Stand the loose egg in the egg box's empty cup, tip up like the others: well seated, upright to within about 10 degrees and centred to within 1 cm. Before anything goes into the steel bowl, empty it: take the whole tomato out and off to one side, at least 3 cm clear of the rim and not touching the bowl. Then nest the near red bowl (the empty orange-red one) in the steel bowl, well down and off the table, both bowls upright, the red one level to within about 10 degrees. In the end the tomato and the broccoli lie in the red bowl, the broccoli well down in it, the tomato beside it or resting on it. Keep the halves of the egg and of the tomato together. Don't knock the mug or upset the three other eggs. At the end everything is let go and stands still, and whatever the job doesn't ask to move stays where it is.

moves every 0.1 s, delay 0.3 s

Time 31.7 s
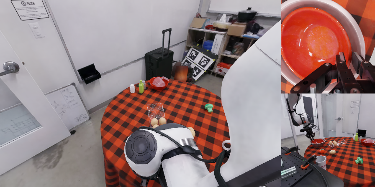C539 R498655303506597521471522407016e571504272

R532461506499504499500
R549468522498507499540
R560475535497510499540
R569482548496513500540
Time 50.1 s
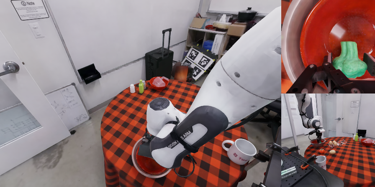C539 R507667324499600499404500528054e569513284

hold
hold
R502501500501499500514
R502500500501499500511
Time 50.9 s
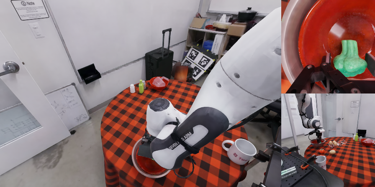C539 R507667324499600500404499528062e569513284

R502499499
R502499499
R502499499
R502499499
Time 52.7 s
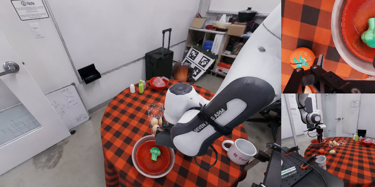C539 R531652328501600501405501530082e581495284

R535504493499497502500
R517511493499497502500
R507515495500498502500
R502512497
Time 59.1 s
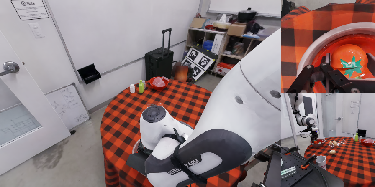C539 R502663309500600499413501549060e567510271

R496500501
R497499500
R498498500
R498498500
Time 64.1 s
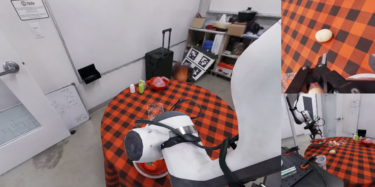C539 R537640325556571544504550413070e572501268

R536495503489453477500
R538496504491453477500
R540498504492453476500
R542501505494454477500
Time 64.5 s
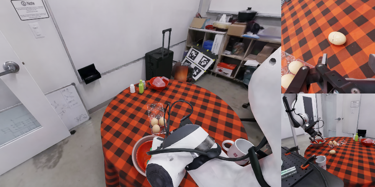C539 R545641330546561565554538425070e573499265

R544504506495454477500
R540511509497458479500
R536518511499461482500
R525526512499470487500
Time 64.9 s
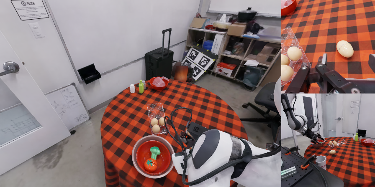C539 R553641335523553582590520461070e575496262

R516534514499477490500
R509534512499487493500
R506532511499494495500
R503524508499498497500
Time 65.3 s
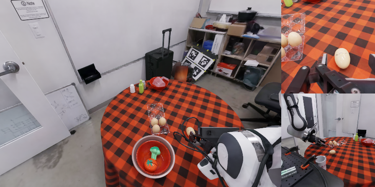C539 R561645342495550587600504503070e573498262

R502517504
R504512501
R505509499
R506508498
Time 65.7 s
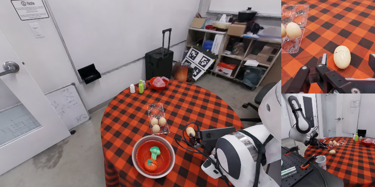C539 R561650345492549587600501509070e569504263

R506507498
R506507498
R506507498
R505507497
R504507497
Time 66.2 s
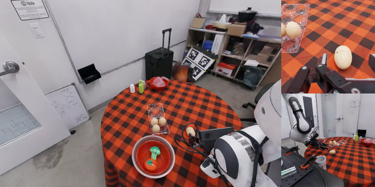C539 R561651345491549587600501510070e568505263

R504506497
R504506497
R504506497
R504506497
R504506497
R503506497
R502504498
R501503499
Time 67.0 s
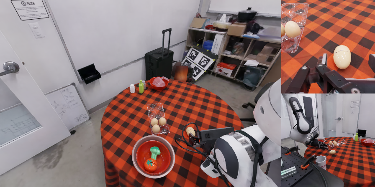C539 R562652345492549587600500509070e568506263

hold
hold
hold
hold
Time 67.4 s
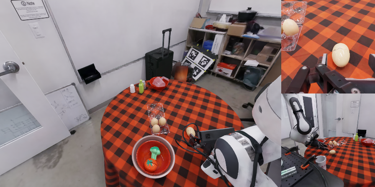C539 R563653345492550586600500509070e568506265

R499509505
R499517511
R498524517
R499528520
R498528518
R498522512
R497518509500501500500
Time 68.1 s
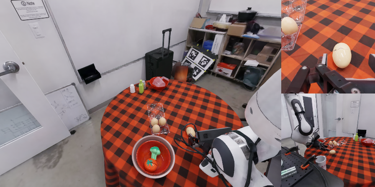C539 R562656348492550586600500509070e566509267

R497515507
R497513507
R498512507
R499510506
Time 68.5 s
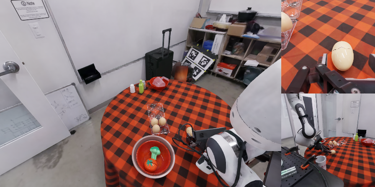C539 R562663352493550586600499509070e564516270

R499509506
R498509505
R498509505
R498507503
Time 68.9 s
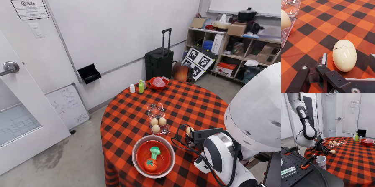C539 R562665354493550587600498509070e563519271

R499505502
R499503501
hold
hold
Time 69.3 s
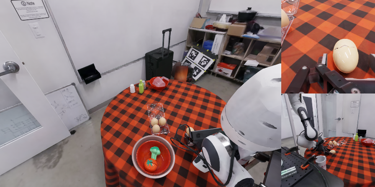C539 R562667356493550587600498508070e562521272

hold
hold
hold
hold
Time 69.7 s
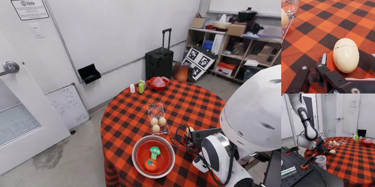C539 R561668356493550586600499508070e562522272

hold
hold
R500499500500501500460
R500499501500501500460
R500498501500501500460
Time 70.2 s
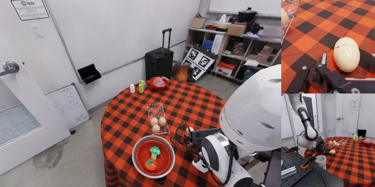C539 R561668355493550586600499508070e562522273

R501498501500501500460
R501498501500501500460
R501498500500501500460
R501498500500500500460
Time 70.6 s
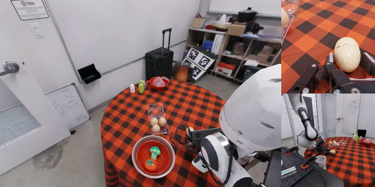C539 R561668355493551586600500508043e562522273

R501498500500500500460
hold
hold
hold
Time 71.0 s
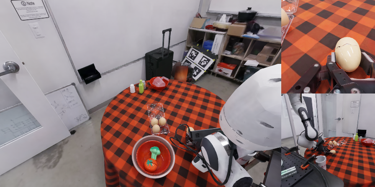C539 R561668356493551586600500508043e562521273

hold
R501488500
R500478500
R494466500497504504490
R488456499494508508490
R482455498487516518490
R481457497482523526490
R483463498479530531490
R485468500478533533490
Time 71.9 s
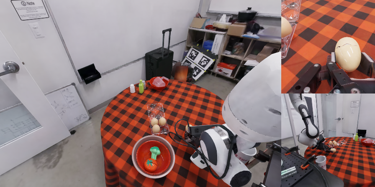C539 R557661357494554584600507502043e566514275

R483475498479535533490
R480480497479536534490
R477484496480536534490
R475486496480536534490
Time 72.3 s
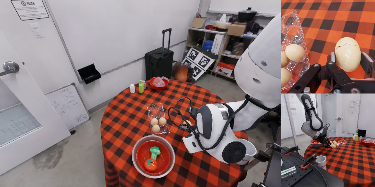C539 R554654358497569573591531474043e574502282

R475487497481537533490
R474488498481538533490
R473488499481538532490
R472488499481539532490
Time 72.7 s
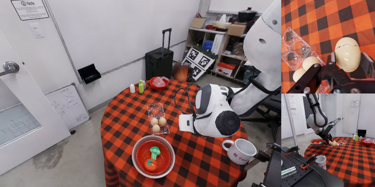C539 R549649358495581558560548437043e584496291

R470488500482539532490
R469488500482539531490
R467487500482538531490
R466487501481537531490
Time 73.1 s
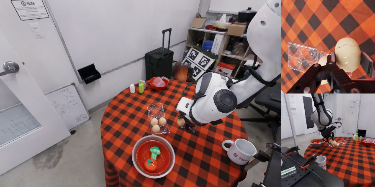C539 R543647358486589543508544411043e592495300

R464489502482534529490
R464492503483532527490
R465503502486526522490
R466511501488521518490
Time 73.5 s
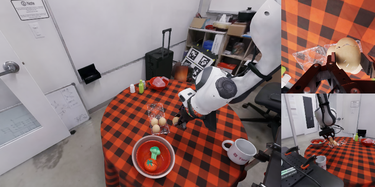C539 R536643358475590535466526409043e600496308

R473520501493513511490
R478525501497507507490
R482521501500503503490
R484513500
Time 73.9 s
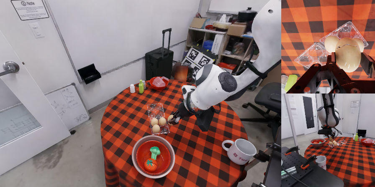C539 R530642359464588530440503420043e609499317

R486506501
R487501502
R488500502
R489501502
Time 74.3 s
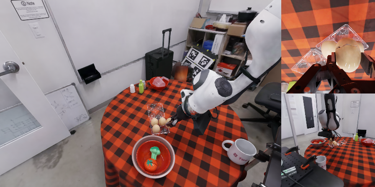C539 R528647359462588529437498423043e610505321

R489501501
R490501500
R490501500
R490501500
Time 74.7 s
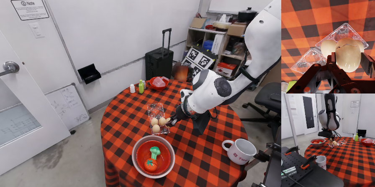C539 R528647359462588529437498423043e610505321

R490501500
R490502500
R491502500
R494502500
R496502501
R497502501
R497502501
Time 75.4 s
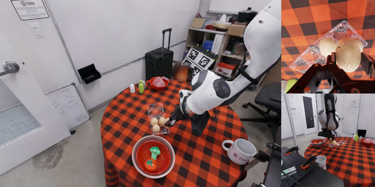C539 R526647359462587530437499423043e610505321

R497502501
R497501501
R497501501
R497501500
R497501500
R497501500
R497501500
R497501500
R494508503
R491515505
R489522506500499501490
R489526505
R491521504
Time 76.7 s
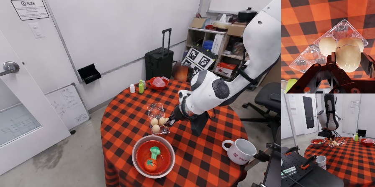C539 R525648360462587531436499423043e609507322

R494520503
R496516503
R498513502
R499512502
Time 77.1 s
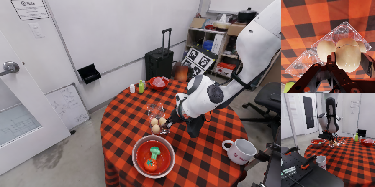C539 R523655361461587531437499423043e608512325

R499511501
R500510501
R500507500
R500507500
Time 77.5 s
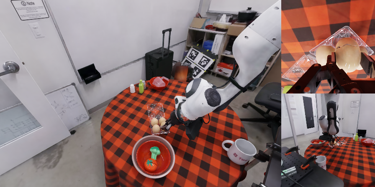C539 R522658361461587531437499422043e608516327

R500507500
R500505500
R500504500
R500502500
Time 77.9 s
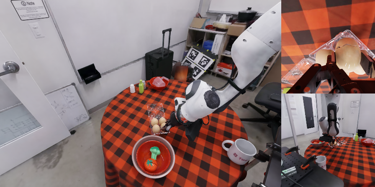C539 R522660361461587531437499422043e609518328

hold
hold
hold
R500500499501500501519
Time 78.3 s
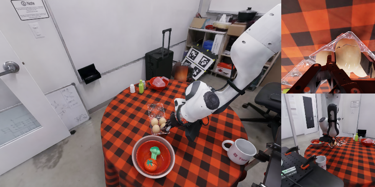C539 R522662361461587531437499422043e609519328

R500500499501500500519
R501501499500500500519
R502501498500500500512
R502500499
R502500499
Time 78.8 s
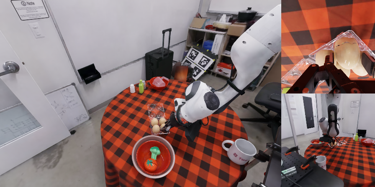C539 R522661361460586531437499422053e609519329

R502500499
R502500498
R501500498
R501501498
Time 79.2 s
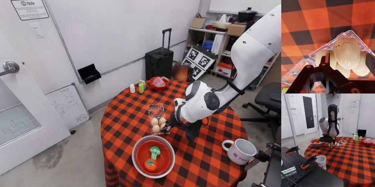C539 R522661362460586531437499422061e610520329

R502501498
R502501498
R504495497
R505489496
R509478493
R513468491
R517453489500500498522
R519441487500500498522
R520438486500500498519
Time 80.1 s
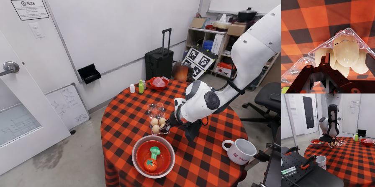C539 R521660361459586531437498422061e611518329

R520439486500500497510
R520451487499500497500
R520462487499499497500
R519476489499499496500
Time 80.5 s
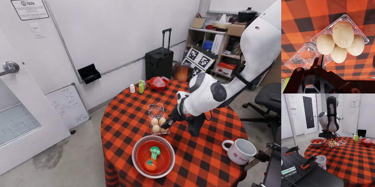C539 R522647361458585532437498422082e613509325

R517486491499499496500
R515492492499499496500
R512494492499499497500
R510494493499499497500
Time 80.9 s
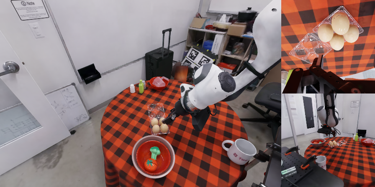C539 R524637359458585532437498423083e614500320

R509494493
R509493493
R509493493
R509493493
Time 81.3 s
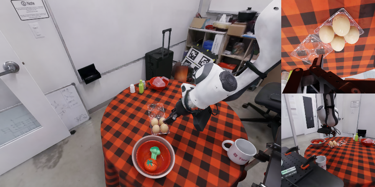C539 R525637359459585532436498423083e614499319

R509493494
R509493494
R508493495
R507494495
R506495495
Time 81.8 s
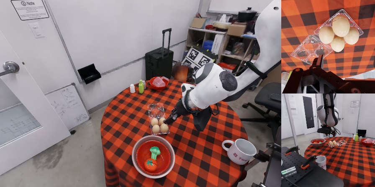C539 R526637358459586531437498423083e614499319

R505496496
R504496497
R504497498
R504497498
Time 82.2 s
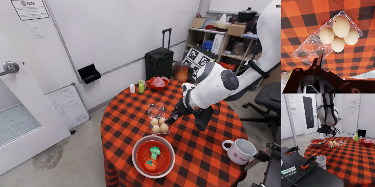C539 R526636358460586531437499422083e614498318

R503498498
R503498498
R503498498
R503498498
R503498497
R503498498
R502498498
R501498499
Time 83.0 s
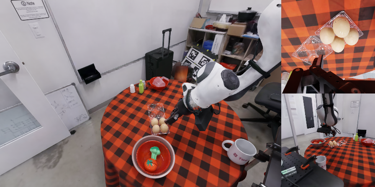C539 R527636358460586531437499422083e614497318

hold
hold
hold
hold
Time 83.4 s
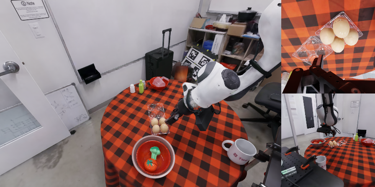C539 R527636357460586531437499422083e614497317

hold
hold
hold
hold
hold
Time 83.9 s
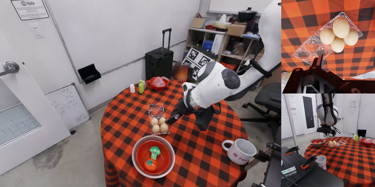C539 R527636357461587531437499422083e614497317

hold
hold
hold
hold
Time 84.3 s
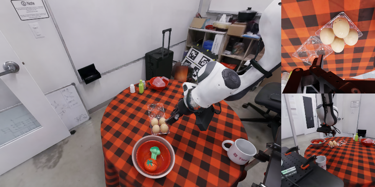C539 R527636357461587531437499422083e614497317

done
